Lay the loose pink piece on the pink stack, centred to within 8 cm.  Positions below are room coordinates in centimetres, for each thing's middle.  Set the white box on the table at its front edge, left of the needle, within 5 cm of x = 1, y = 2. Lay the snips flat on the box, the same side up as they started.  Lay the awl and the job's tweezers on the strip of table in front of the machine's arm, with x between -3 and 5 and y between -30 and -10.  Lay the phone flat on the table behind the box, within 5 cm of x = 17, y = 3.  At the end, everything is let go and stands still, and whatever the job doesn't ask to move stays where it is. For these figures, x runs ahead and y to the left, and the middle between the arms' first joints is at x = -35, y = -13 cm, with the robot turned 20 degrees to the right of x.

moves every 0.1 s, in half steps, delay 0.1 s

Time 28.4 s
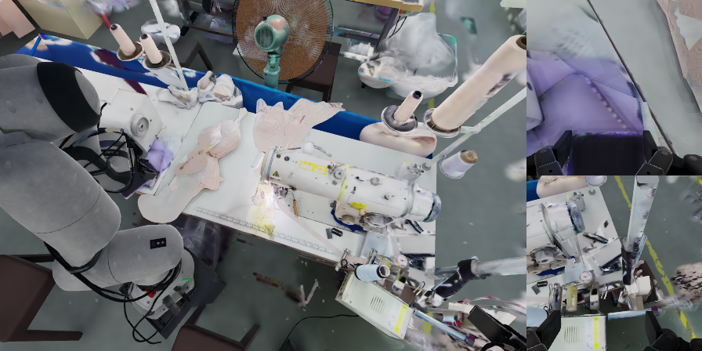C565 R610634238528588539580501441089e510588124 L386731367530590532572500430080e411572309

L502500499500500500506
hold
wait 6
L479496481496500502500
L459494460494500505500
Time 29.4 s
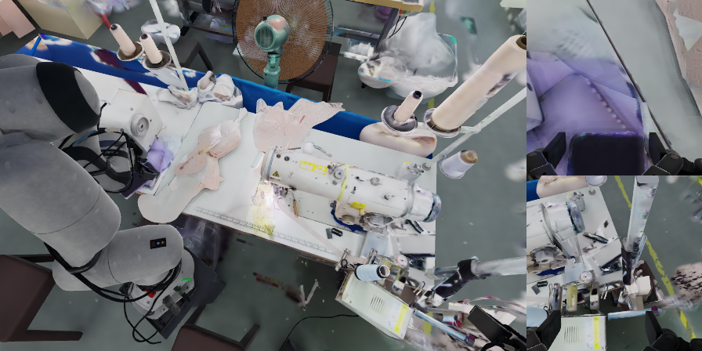C565 R610634238528588539580501441089e510588124 L386731367530590531572500430089e410571308

L452492446494500505500
L459492451495500503500
L479496473
L480500479496500502500
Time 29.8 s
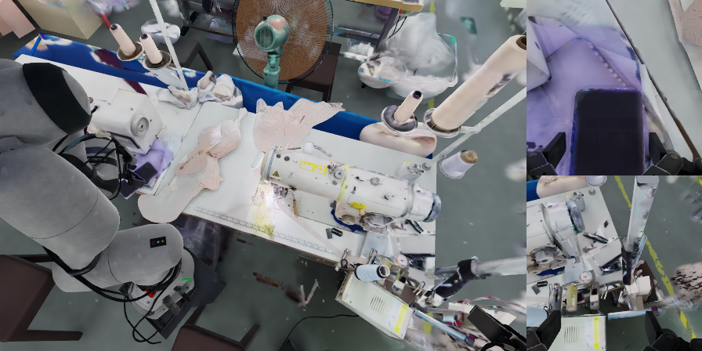C565 R610634238528588539580501441089e510588124 L377730358527592528572500431089e409570305

L478504475
L474504471497500504500
L484502481
L491504487
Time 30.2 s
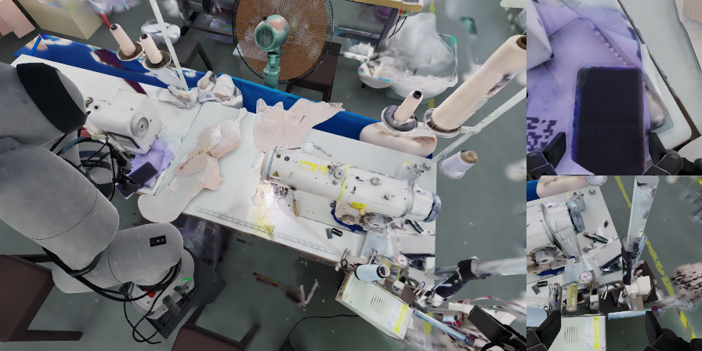C565 R610634238528588539580501441089e510588124 L373730353525593527572500431089e407570305

L488504486498502501500
L485504483
L488504486498500501500
L490504489
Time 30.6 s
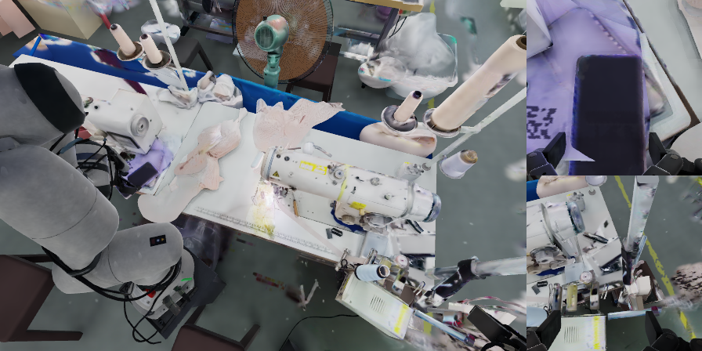C565 R610634238528588539580501441089e510588124 L370731351524593526572500431089e407570304

L489504488496500502500
L489504488
L494502492
L497502495
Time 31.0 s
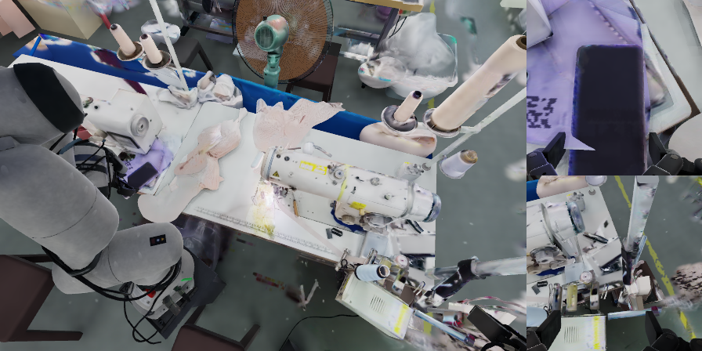C565 R610634238528588539580501441089e510588124 L369731349523594525572500431089e406570305

hold
hold
hold
L499500498500502500460
L499500498500502500460
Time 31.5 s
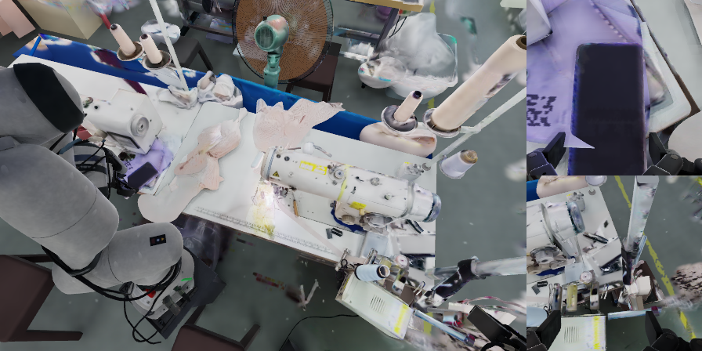C565 R610634238528588539580501441089e510588124 L368731349523594525572500431088e406570305

L500500500500500500460
L500500500500500500460
L500500500500500500460
L500500500500500500460
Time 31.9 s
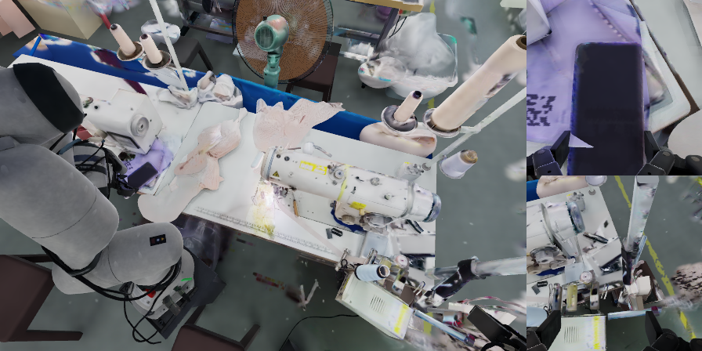C565 R610634238528588539580501441089e510588124 L368731349524594524572500431080e406570304

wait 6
L500478500
L500456500
L503438501
L505440497
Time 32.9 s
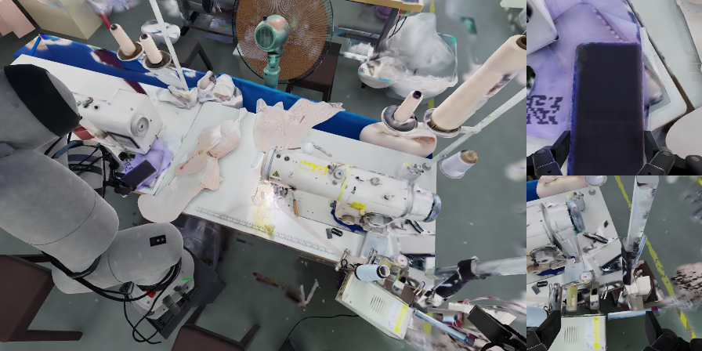C565 R610634238528588539580501441089e510588124 L368726349523594525572500431080e407568300

L504468498
L503490501
L503504501
hold
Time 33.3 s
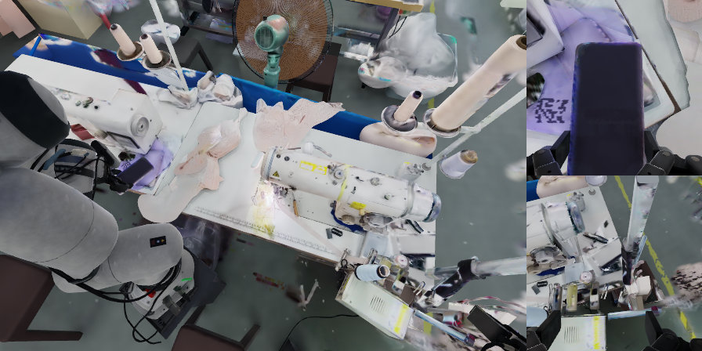C565 R610634238528588539580501441089e510588124 L368720348524594524572500430080e409564292

L497498504
hold
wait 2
L526488511499510498490
L554478522497522499490
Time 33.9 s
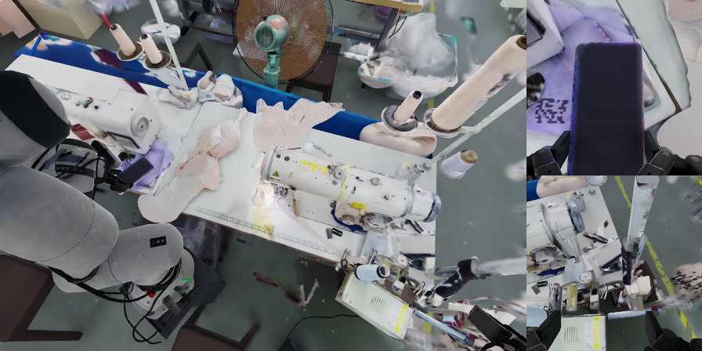C565 R610634238528588539580501441089e510588124 L369720349524594524571500429080e410564292

L567472526495524498490
L537484510497512499490
L535486507497514499490
L549482513497522499490
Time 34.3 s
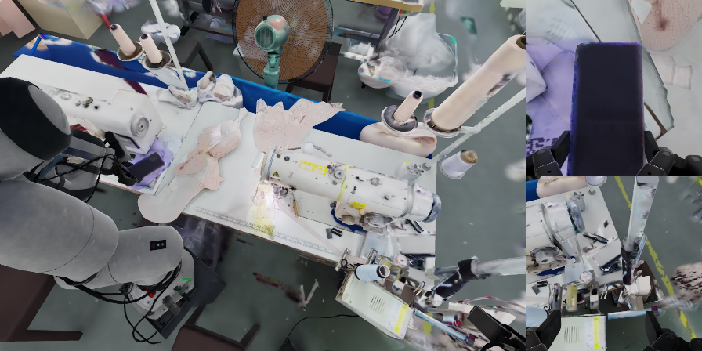C565 R610634238528588539580501441089e510588124 L379716353528594519560498420080e413562288

L568474523495524498490
L539484514497512499490
L538486508497512499490
L552482509497520499490
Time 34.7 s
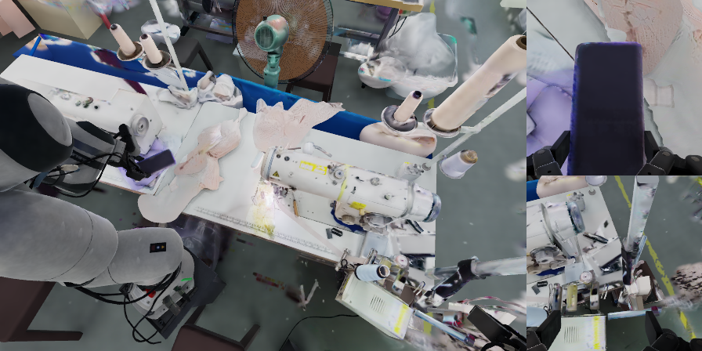C565 R610634238528588539580501441089e510588124 L390712357531594513549496413080e415561285

L570476518496524500490
L541486510497514499490
L539488505497514499490
L552486505497518499490
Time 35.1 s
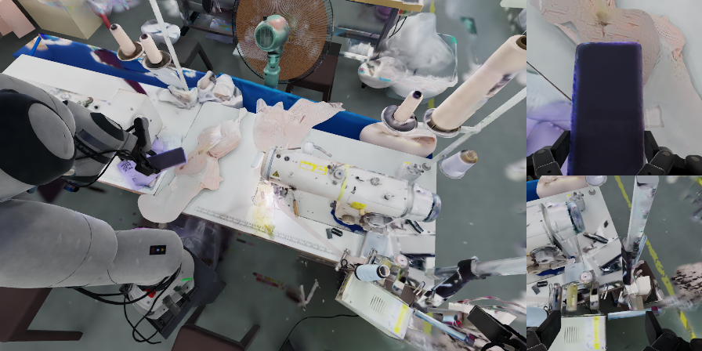C565 R610634238528588539580501441089e510588124 L401709360533594507536495407080e417560282

L572480513498522501490
L545488508498514501490
L541490501498512501490
L552488500498518501490
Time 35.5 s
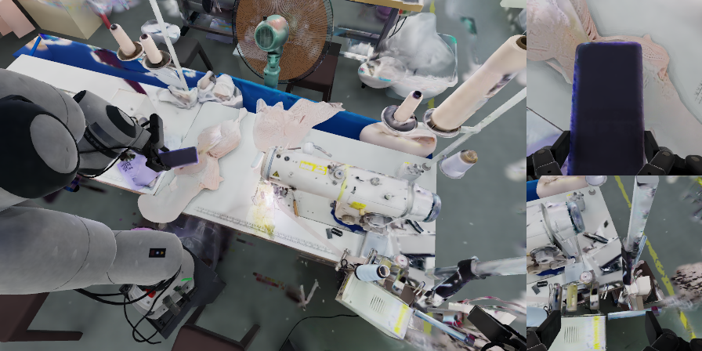C565 R610634238528588539580501441089e510588124 L413706362533594502523494403080e419560280

L574486504498520501490
L546492501498512501490
L540494500500512500490
L553494498500516500490
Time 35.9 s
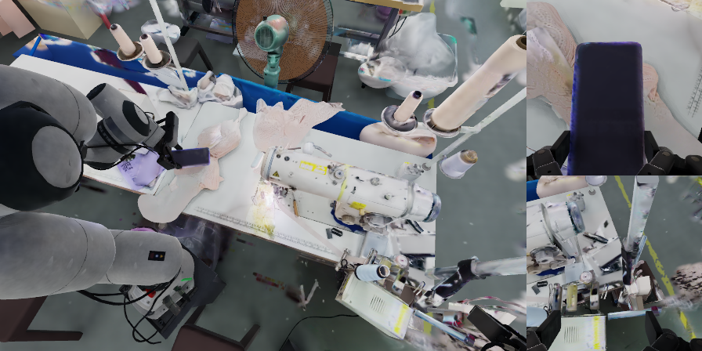C565 R610634238528588539580501441089e510588124 L424704362533594498511494401080e421560279

L576492499500520500490
L548496498500512500490
L541498497500510500490
L553500493500514500490
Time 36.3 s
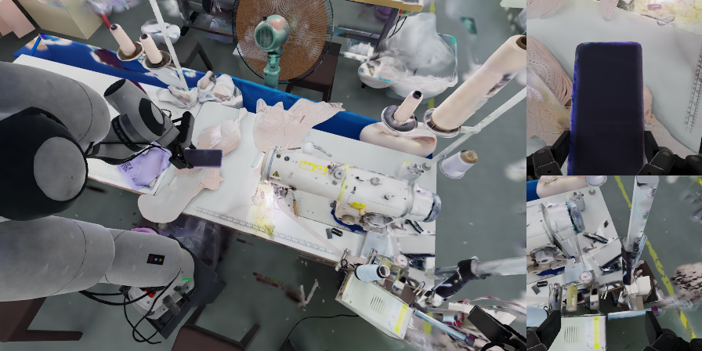C565 R610634238528588539580501441089e510588124 L436703362533594494499494400080e423559279

L577502492500518500490
L547502496500510500490
L540508495503508501490
L552512491503512501490
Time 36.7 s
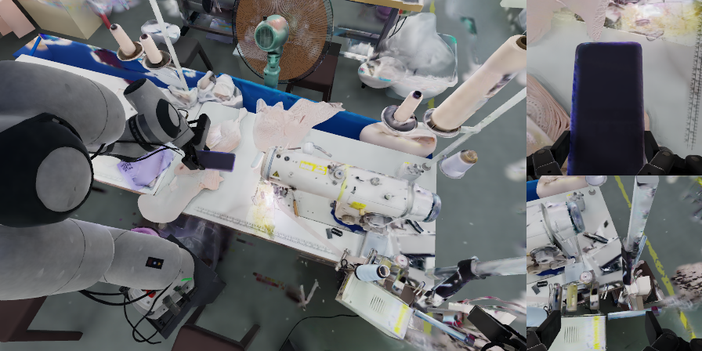C565 R610634238528588539580501441089e510588124 L448703361532594491489495401080e425560279

L574516487503514501490
L546512492502508499490
L536518491502508499490
L546526485502510499490
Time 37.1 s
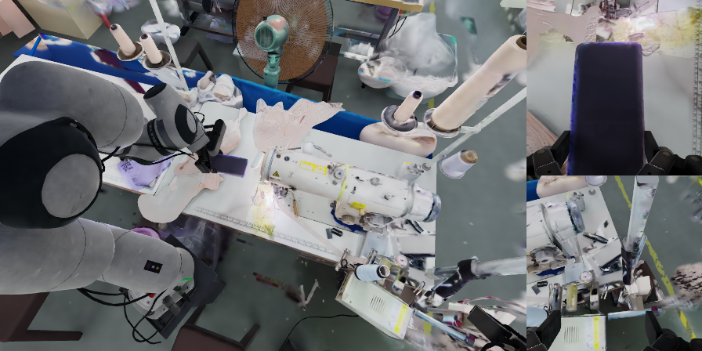C565 R610634238528588539580501441089e510588124 L460706358531594490480497402080e428560281

L565536482503510501490
L540524491504506498490
L529528492504506498490
L535540489501506497490
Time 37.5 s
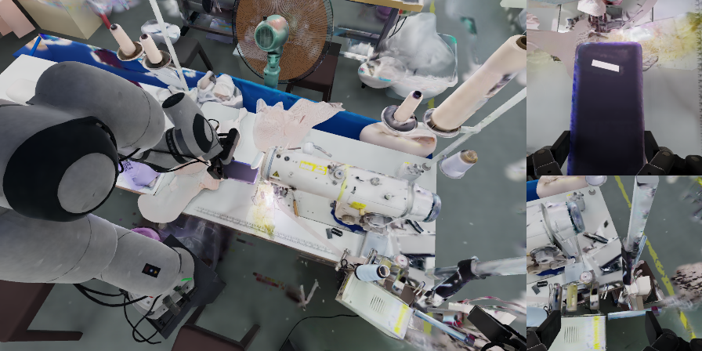C565 R610634238528588539580501441089e510588124 L469711355531594490474499403080e432561286

L538544487500504500490
L525544496502502499490
L512536501
L512538496501502497490
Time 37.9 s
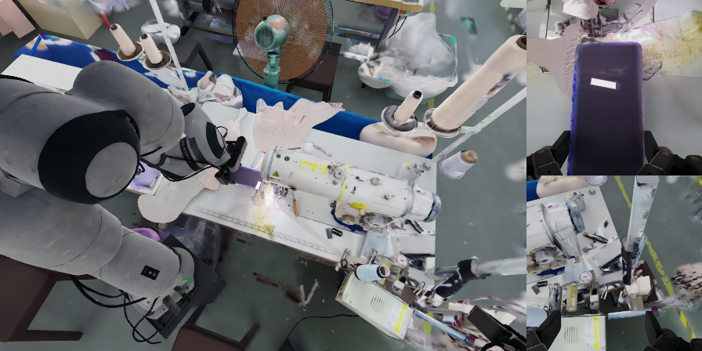C565 R610634238528588539580501441089e510588124 L475720353532594490471499404080e437564293

L512532501
L506524504
L501522502
L503520501
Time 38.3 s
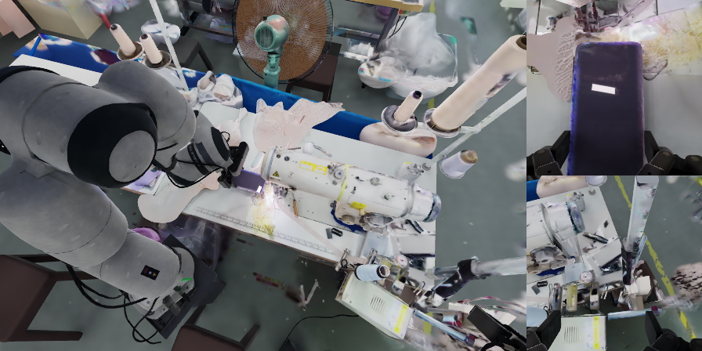C565 R610634238528588539580501441089e510588124 L477726353532594490470500404080e440567299

L503512501
L501510502
L500512500
L500516500
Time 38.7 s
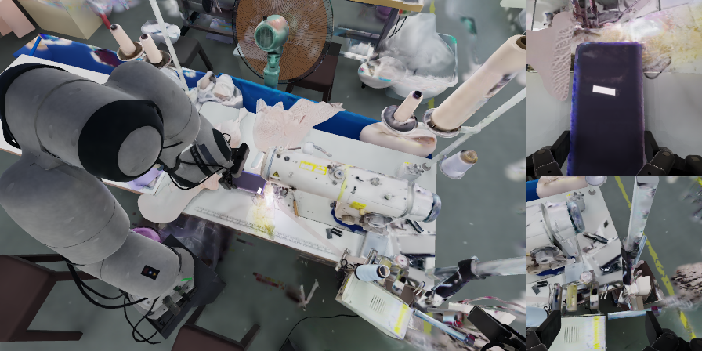C565 R610634238528588539580501441089e510588124 L477729353532594490470500404080e441568302

L501516502
L501510502
L501504502
hold
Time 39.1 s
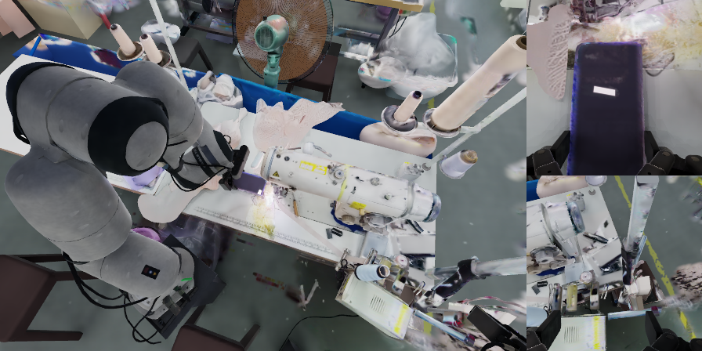C565 R610634238528588539580501441089e510588124 L477731353532594490470500404080e442570305

hold
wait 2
L499502498500500500514
L499502498500500500509
L500500500500500500509
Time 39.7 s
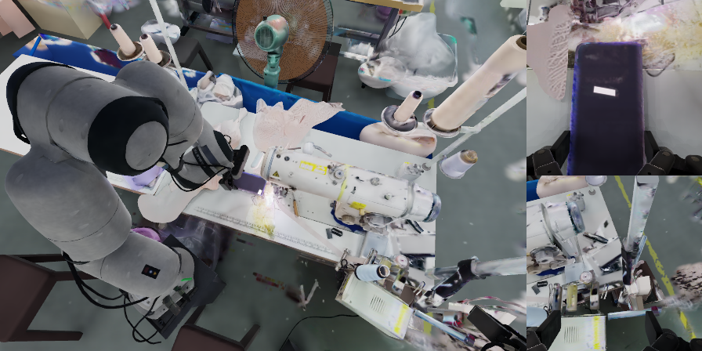C565 R610634238528588539580501441089e510588124 L477731353533594490470500404082e442570305

L500500500500500500505
hold
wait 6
L496480502
L493460504
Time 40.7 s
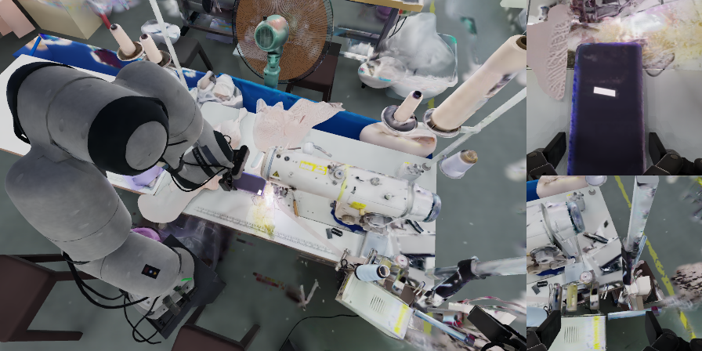C565 R610634238528588539580501441089e510588124 L477731353533594490470500404089e441569303

L487432500498502501500
L482420496499504503500
L482406487497512508500
L485396479495518512500
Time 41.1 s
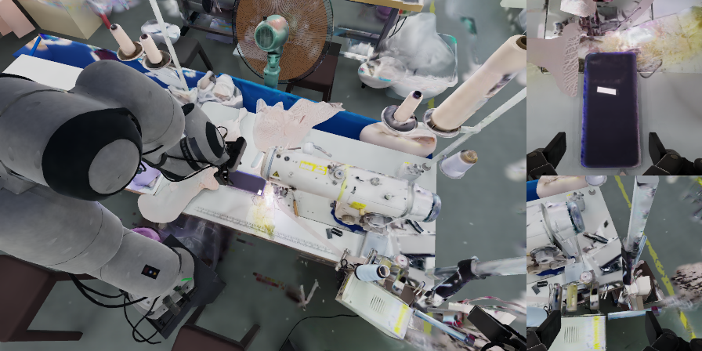C565 R610634238528588539580501441089e510588124 L475717353531594489468500405089e435563291

L487398466494524519500
L490408458495528521500
L498426447498528521500
L504432446499528521500
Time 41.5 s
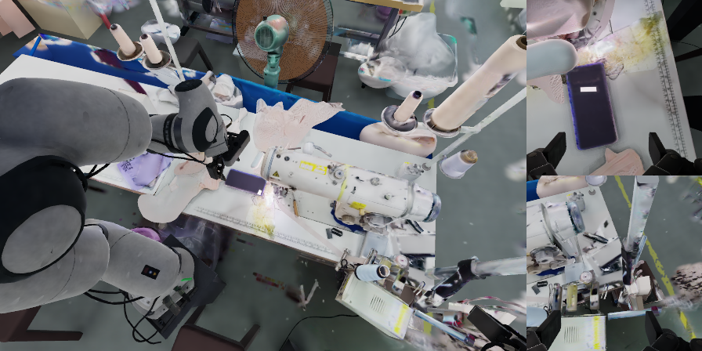C565 R610634238528588539580501441089e510588124 L473697346517597482450492414089e427559270

L511442443501530520500
L517448442503530519500
L525460444506528517500
L531468446507528514500
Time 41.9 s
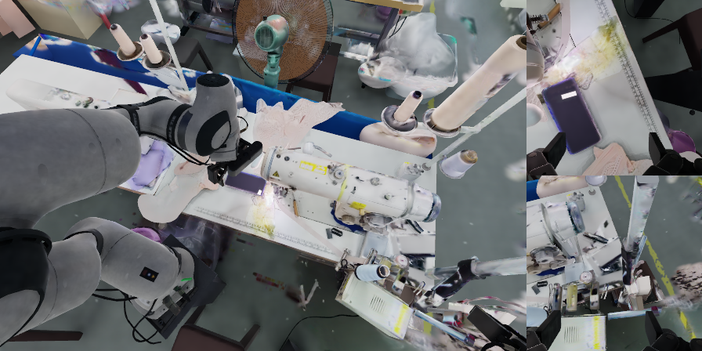C565 R610634238528588539580501441089e510588124 L476685334499598482433486427089e423560256

L519482463505518509500
L525490465506518508500
L534494460510524511500
L534494462509518509500
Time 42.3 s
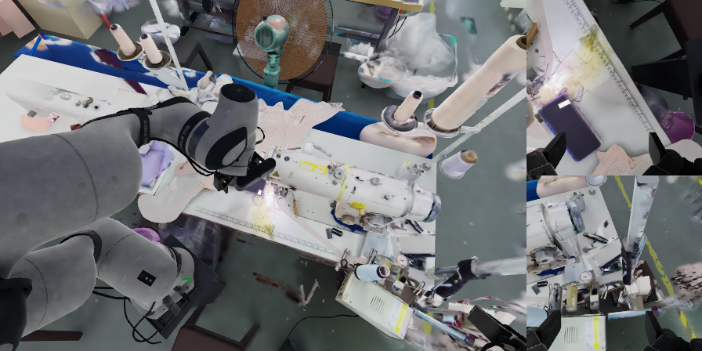C565 R610634238528588539580501441089e510588124 L482681325489599488422484439089e421561250

L534500469510518506500
L540508473512524505500
L543510466512518505500
L543518474512516505500
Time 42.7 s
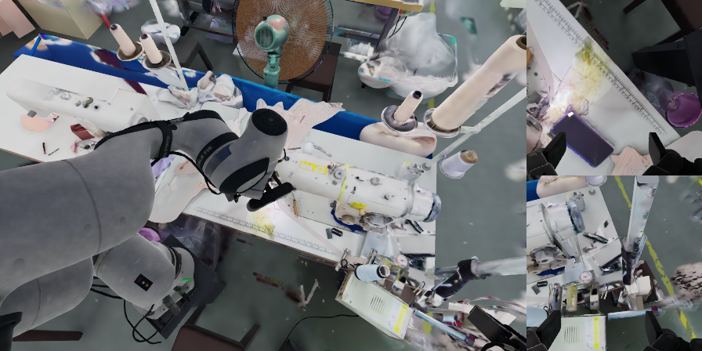C565 R610634238528588539580501441089e510588124 L490682317483599498414484451089e421561248

L545524483513520503500
L551526476514518502500
L546528485516516501500
L547536496515518499500
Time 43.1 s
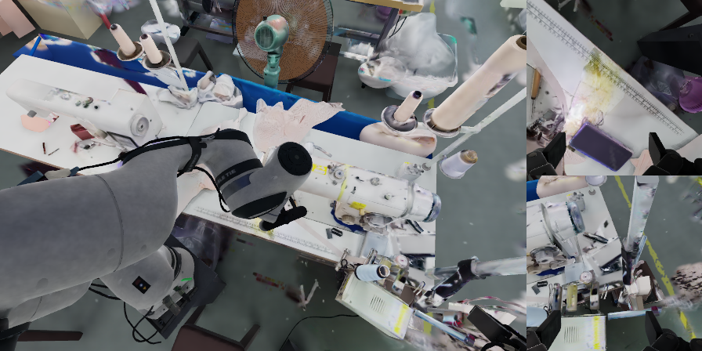C565 R610634238528588539580501441089e510588124 L500686313482598510409487462089e425561250

L546540492512516498500
L543540500512514498500
L548538509517514498500
L543538505512512498500
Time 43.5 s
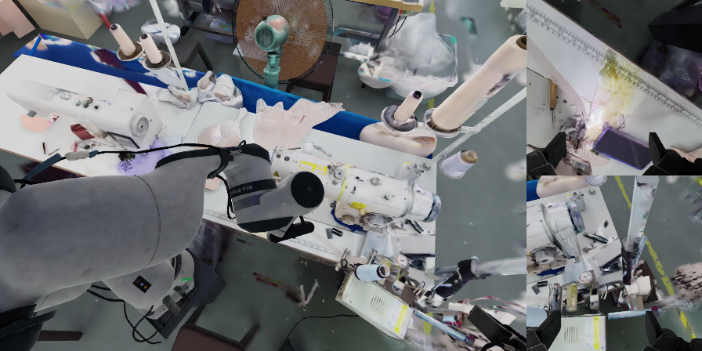C565 R610634238528588539580501441089e510588124 L509694312485596522404491472089e431560256

L540542513510510497500
L541542524513510495500
L543548518513510495500
L541548519509508495500
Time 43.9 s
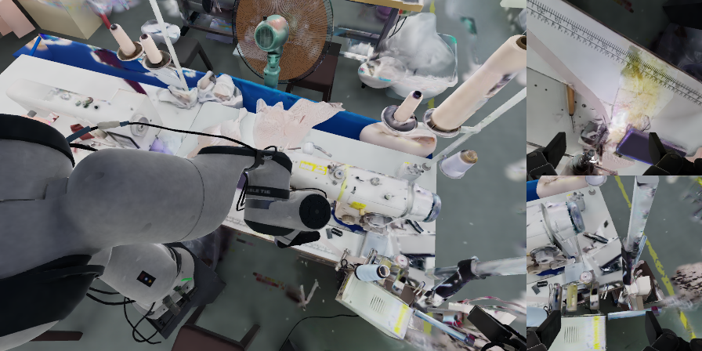C565 R610634238528588539580501441089e510588124 L517703314489594531402495480089e441561268

L537540528509508495500
L534538523507508496500
L522526516506504499500
L516518514
